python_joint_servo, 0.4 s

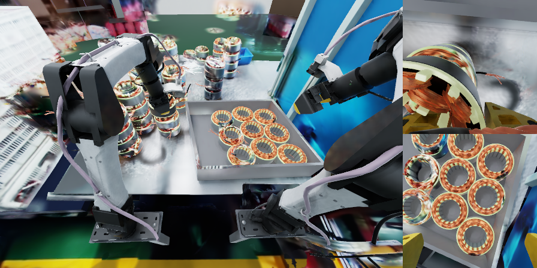R joints -36 87 99 -88 -24 -58, 276 -345 284, 42 21 -88, 42 -91 -1, 94. L joints -10 117 113 -84 12 66, 387 132 172, 0 -21 -98, -97 -24 5, 27. Camera -75 1 567, 64 -2 -77, -2 -100 1
right.servo_j([-0.627, 1.525, 1.732, -1.536, -0.427, -1.004])
right.gripper.move(0.094)
left.servo_j([-0.170, 2.043, 1.978, -1.471, 0.212, 1.156])
left.gripper.move(0.027)

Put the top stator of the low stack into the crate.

left.servo_j([-0.186, 2.041, 1.994, -1.461, 0.225, 1.147])
left.gripper.move(0.000)
